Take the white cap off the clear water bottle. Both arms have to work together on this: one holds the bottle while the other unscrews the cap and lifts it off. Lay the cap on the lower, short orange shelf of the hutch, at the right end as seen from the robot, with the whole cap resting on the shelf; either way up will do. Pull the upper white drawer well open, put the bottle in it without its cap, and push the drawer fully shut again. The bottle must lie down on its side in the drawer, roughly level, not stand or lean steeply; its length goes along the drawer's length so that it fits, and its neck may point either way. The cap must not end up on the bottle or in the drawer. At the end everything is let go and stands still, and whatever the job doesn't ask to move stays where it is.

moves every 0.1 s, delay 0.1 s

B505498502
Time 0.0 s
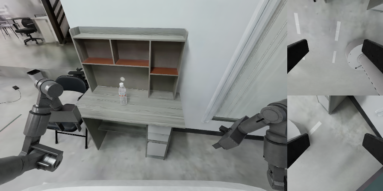C539 R612651339498597525579486560094e643638289 L398650356499600498600501500094e386629310 E500539

R499498501 B509495502
R499498501 B513493502
B516491502
B517491502
B517491502
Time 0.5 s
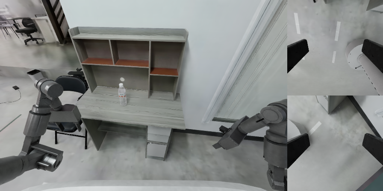C539 R608652336498597525579486560094e638638285 L393650354499600498600501499094e382629307 E500539

B517491502
B516490502
B516490502
B516490503
B517490502
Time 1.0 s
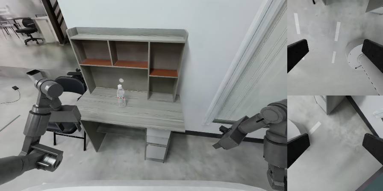C540 R604650339498597525578486561094e635637289 L390648356499600498600501500094e378627309 E500539

B517491502
B517491503
B517491503
B517491502
B517490502
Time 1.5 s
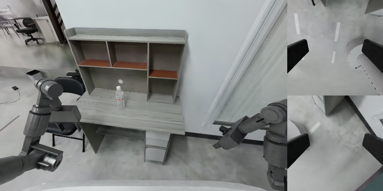C539 R606649339498597525578486561094e637635288 L392647355499600498600501500094e380626308 E500539

B517490502
B517490502
B517491503
B516491503
B516491502
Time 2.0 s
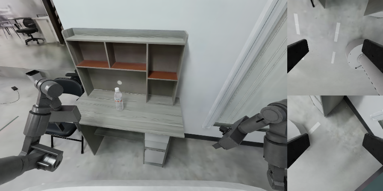C539 R607651339498597525578486561094e638638289 L392650354499600498600501501094e381629308 E500539

B516491502
B517490502
B517490502
B517490503
B517490503
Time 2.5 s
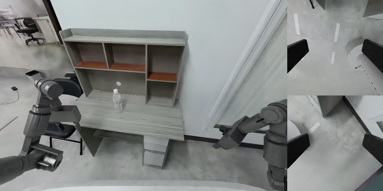C539 R610653335498597525579486560094e641639284 L395651352499600498600501499094e384630306 E500539

B517491502
B517491502
B517491502
B516491502
B516490502
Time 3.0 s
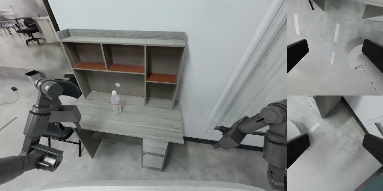C539 R609652336498597525579486560094e640638285 L394650353499600498600501499094e383629307 E500539

B516490503
B517490503
B517491502
B517491502
B517491502
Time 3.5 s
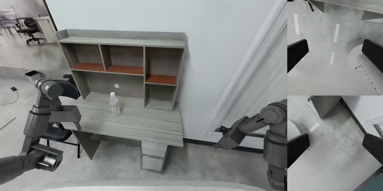C539 R612655335498597525578486560094e643642284 L397654351499600498600501500094e386633304 E500539

B517490502
B517490502
B512493502
B508495501
hold
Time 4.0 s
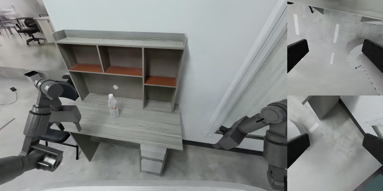C539 R607652339498597525578486561094e638638288 L393650354499600498600501500094e382629307 E500539

hold
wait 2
L508503509505501499500
L516506518509502498500
L529511532516503497500
L540514544522504496500
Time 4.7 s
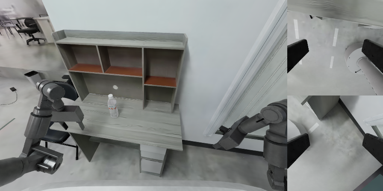C539 R607652338498597525578486561094e638638288 L399653362501599512600499498094e383632303 E500539

L544516547523504496500
L544516547524504496500
L542516544524504495500
L540515541524505495500
L529511530526505495500
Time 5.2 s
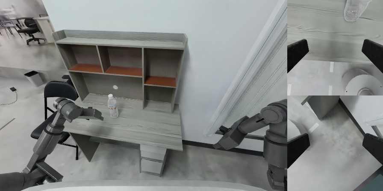C539 R607652338498597525578486561094e638638288 L422660387512583554599494488094e385644288 E500539

L519508519527505495500
L511506512527505495500
L509505508528505495500
L508504507528504495500
L508505507528505495500
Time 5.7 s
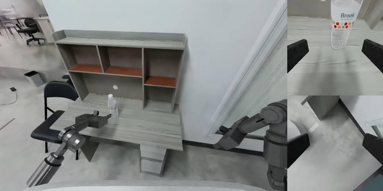C539 R607652338498597525578486561094e638638288 L429661395525543587597494475094e385656261 E500539

L509504507528505495500
L508505506527505495500
L507502505520504496500
L504501504514502497500
L502499502507501498500
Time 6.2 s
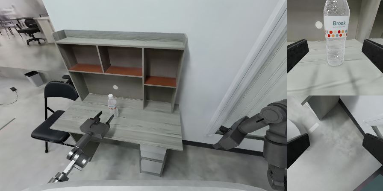C539 R607652338498597525578486561094e638638288 L433663399534502594594500466094e392660245 E500539

hold
hold
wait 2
L503500508
L506500516
L512499529
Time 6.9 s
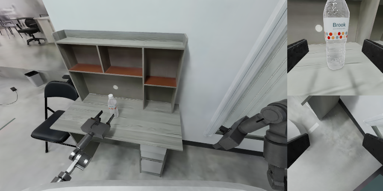C539 R607651338498597525578486561094e638638288 L434663402534501594594500466094e396660250 E500539

L516499539
L515497538
L512497532
L508498521
L505498512
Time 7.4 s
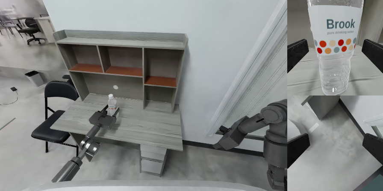C539 R607651338498597525578486561094e638638288 L441663419534501594594500466094e402657264 E500539

L502499505500500500460
L500500501500500500460
L500500500500500500467
L500500500500500500481
L500500500500500500482
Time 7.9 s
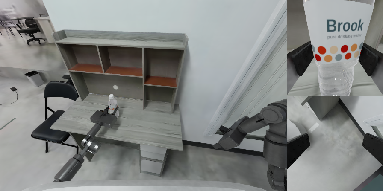C539 R607651338498597525578486561094e637638289 L441664420534501594594500466061e403657266 E500539

L500500500500500500482
L500500500500500501482
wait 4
R491495503500504503500 L501494497
R482490507501509506500 L502489493
R465482514501516511492 L511483486501501501490
R453475519502521515492e462492529 L519480480501502503490
R447471521502523516491e460490529 L533485476502505507490
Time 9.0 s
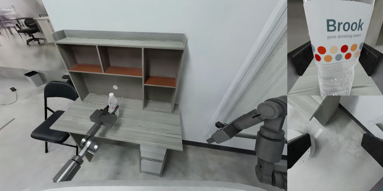C539 R594644344489595528591499540087e625637296 L445656415535500594594502465061e403657263 E500539

R447471522502523516493 L544493475503507510490
R446471522502523517492 L549498475503508511490
R446472521502523517493 L551500475503509511490
R446471521502524516491 L552501475504509511490
R446471521502524516493e454488511 L552500476504509512490
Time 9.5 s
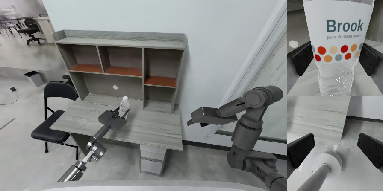C539 R567630355477589539596527496071e600633306 L471654402548503587585523452061e404659259 E500539

R446471521503523517492e455488507 L553500476503509512490
R447471521503523516494 L552499476504509511490
R450478520502521515493 L552499476504509511490
R452484519502519513494 L552500475504509512490
R464501515501512508500 L550500477504508511490
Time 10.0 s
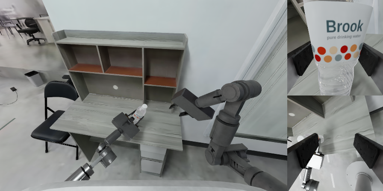C539 R540617366472579554575553460060e578629307 L499655389561510579568544441061e406658261 E500539

R473514511500504504500e494510489 L548499478503508510490
R484517507e506509493 L535499484502506508490
R492513504 L521499491502503505490
R497506502 L509500496
L503499499
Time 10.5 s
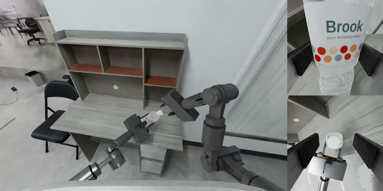C539 R532623370472578555572556458059e574631303 L515654382566514573557553438061e409657266 E500539

Le497499503
hold
hold
hold
hold
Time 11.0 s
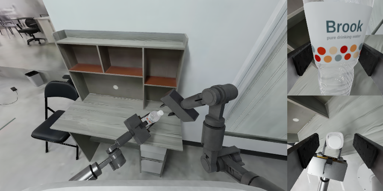C539 R532623370472578555571556458059e574632302 L515654382566514574557554438061e409657266 E500539

R496505502
R492510503
R489516505
R486520506e507508494
R490516504e510506498
R495510503
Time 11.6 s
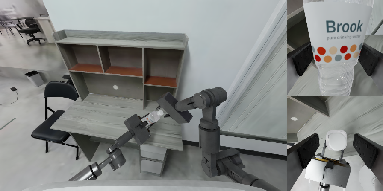C539 R527631372472578555572555458059e574635300 L515654382566514574557554438061e409657266 E500539

R497504502500500500460
R499501500500500500460
R500500500500500500477
R500500500500500500486
R500500500500500500486
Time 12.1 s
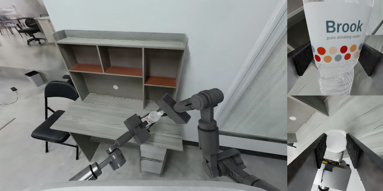C539 R526632373472578555571556458031e577636299 L515654382566514574558553438061e409657266 E500539

R500500500500500500486
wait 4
R500500500505492497490
R500499500510484494490
R500499500516472490490
R500500500522462487490
R501500500524459487490
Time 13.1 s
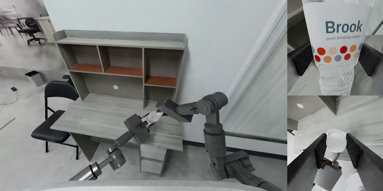C539 R525631373459570559587549504031e591639298 L515654382566514574558553438061e409657266 E500539

R501500500524459486490
R501500499524459486490
R502500499523459486490
R502500499523459487490
R502499500524459487490
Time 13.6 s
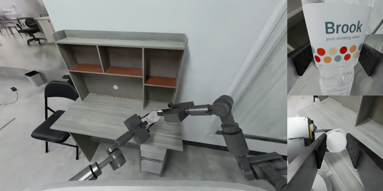C539 R525631372432559544558506581031e618637300 L515655382566515574557554438061e409657266 E500539

R502499500523461487490
R502499500522462487490
R503496499515473490490
R504493498509484494490e496489512
R503494499505492498490e493498505
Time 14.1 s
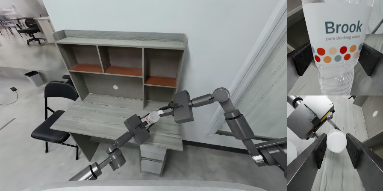C539 R526630371425563522502469595031e627628307 L515655382566515574557554438061e409657266 E500539

R502496499
R502498499
hold
hold
hold
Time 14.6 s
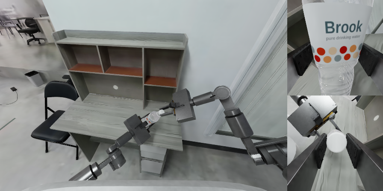C539 R526629371425562521500468595031e626627309 L515655382566515574557554438061e409657266 E500539

R503494499
R506489497
R509482506499507501490
R511477515497514502490
R509478535496525505490e485502503 L498501499498500501490
R505481551495534507490e472505503 L495501498497499501490
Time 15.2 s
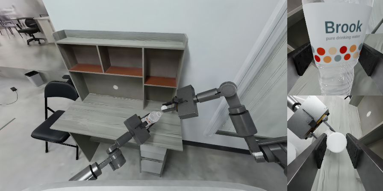C539 R532619382431560540530474592031e622625311 L514655382566516573557553437061e407656269 E500539

R501484556495537508490 L482502496488495503490
R500484558495537507490 L470503493479492506490
R500485559494538507490 L462503492474490508490
R500484559495538507490e439486516 L459504491472489508490
R499488556496532506490e438483514 L458502490472489508490
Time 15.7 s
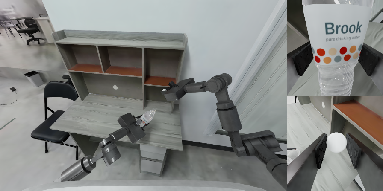C539 R533612410460559571582489556031e606622317 L499657378551550570563534430061e404652279 E500539

R496491554496526506490 L459502489471489509490e521482533
R495496551498515503490 L459501490471489508490e523477537
R493500547500505501490 L460500489471489507490
R495507541e480484506 L460500490472489508490
R495511535e480487503 L462500490473490508490
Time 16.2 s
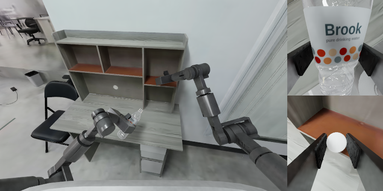C539 R532612436476559577594495534031e588612323 L476659372529587540575506434061e411641296 E500539

R495515521 L472499493480493506490e498473531
R499514512 L482498496487495504490e490480524
R499510505 L490499499494498502490
R500506501e491503496 L498499501
R500503500499500500524e491502497
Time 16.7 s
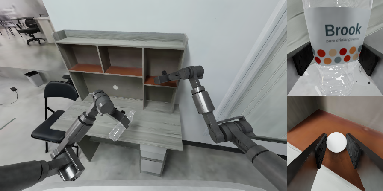C539 R531616443475558577594496534031e583610323 L468658370521595522580497440061e411632307 E500539

R499503500499500500524 Le495499502
R500501500500500500511 Le495499502
hold
hold
hold
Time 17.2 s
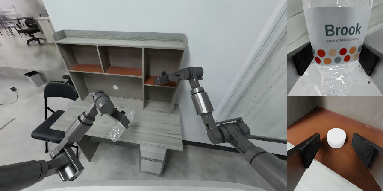C539 R531618443475560576594496534054e582612322 L468659369521595522580497440061e411632308 E500539

hold
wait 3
R501496491505500499500
R503491483509500499500
R506490468516501499511
R509487456522501499511
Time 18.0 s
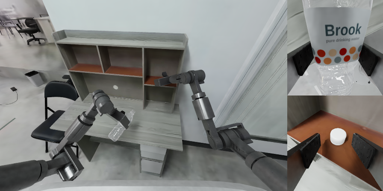C539 R532613436476547585594490532062e584622313 L468659369521595522580497440061e410632308 E500539

R507505448521500493508e514562442
R507517447519499488500e517555439
R504534447515498484500
R504546450512498481500
R501551451510498479500
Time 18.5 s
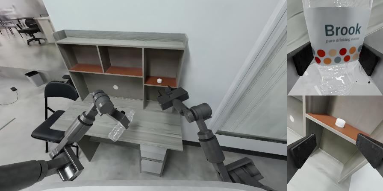C539 R535626407482521596585455526069e595649281 L468659369521595522580497439061e410632308 E500539

R502551452510498479500
R501550451510498480500
R502550450510498480500
R501547448509498479500
R502545446508498477500
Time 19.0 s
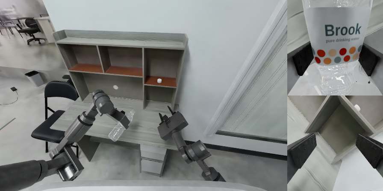C539 R536648383484510598563425518069e604659253 L468659369521595522580497439061e410632308 E500539

R501541444506498476500
R502539443503499476500
R502537441502499476500
R502536440502499476500e516496459
R502537445502499477500e514495467
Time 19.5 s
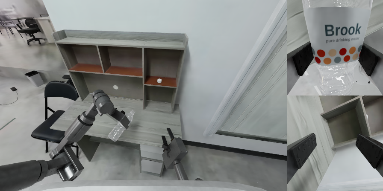C539 R536668353485509598524404513069e609661228 L468659369521595522580497439061e410632308 E500539

R501537451502499478500
R500538473501499485500
R498537494501500493500
R498526505501500497500
R497516507
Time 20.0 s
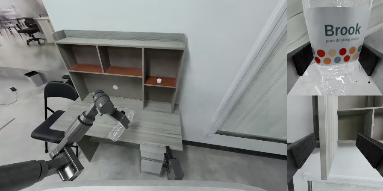C539 R537686341487510599501401511069e612660221 L468659369521595522580497439061e410632308 E500539

R499507505
R500502502
hold
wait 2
R499500506
R498501512
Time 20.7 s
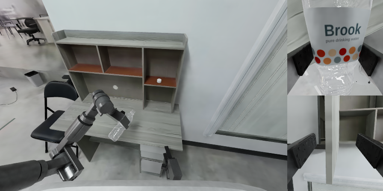C539 R536688343486510599501401510069e610661225 L468659369521595522580497439061e410632308 E500539

R496501522
R495502529
R496501532
R496500531
R497501529
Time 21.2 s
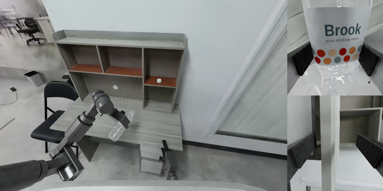C539 R534690357486510598501401511069e607662233 L468659369521595522580497439061e410632308 E500539

R497502527498500500500
R498506519494500501500
R499509511492500502500
R500508505493500502500
R500506503495500502500
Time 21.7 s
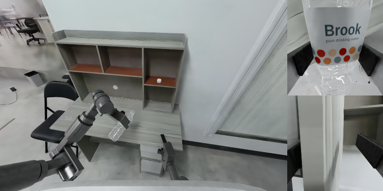C539 R533692366486519597503402520069e604662239 L468659369521595522580497439061e410632308 E500539

R501503501497500501500
hold
hold
hold
hold
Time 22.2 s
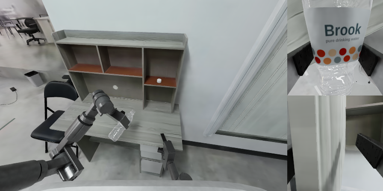C539 R533692367485521597504402521069e604662239 L468659369521595522580497439061e411632307 E500539

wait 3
R500502497 L505502492498498499490
R499502493 L510504484496496499490
R497502481499499500500 L519507472493494498490
R495503470499497501500 L526510462491491497490e515507490
R493503457498494502500 L530512457490490497490e514507489
R492503449497492502500 L529512457489491497490
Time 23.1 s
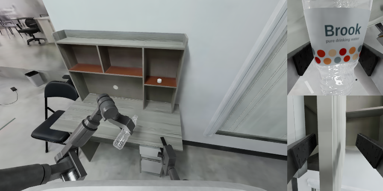C539 R531692355481521596504403523069e608661231 L478663355522597513587486453061e418635303 E500539

R491503445497492503500 L530511457489491497490
R491503444497492503500 L530511456489490497490
R491503444497491503500e528492474 L530512456489490497490e510508487
R492503444497491503500e527490475 L530512457489490497490e504507490
R492503445497491503500 L527515462489492498490
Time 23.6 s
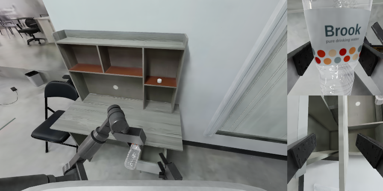C539 R526692326464524590506404528069e620657216 L493669332526596498593474475061e427640294 E500539

R492503444497492502500 L528517464489493498490
R492502446497492502500 L525519471490497499490e504502495
R492502448497492502500 L522521478491501500490e498497506
R495503463498494502500e507488473 L518523485492503502490
R497503476499496501500e500490475 L518523486492503502490
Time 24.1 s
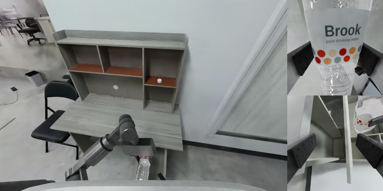C539 R521692300451525583506406532069e629652204 L506680318527594481594470484061e430641291 E500539

R499502487 L514516490494502501490
R500502496 L509510494496501500490e496494511
R501502500 L504505497e492495511
R501502500e497498494
R501502499e497498494
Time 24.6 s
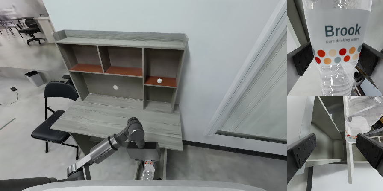C539 R520692298449525582506406533069e629650199 L510685315526593474594469483061e431640293 E500539

R501502499
R501502500
R501502500
R501502499
R501502499
R501496500 L502509501498501501490
R501491500 L503518502497501501490
R501486489 L504528509497501502490
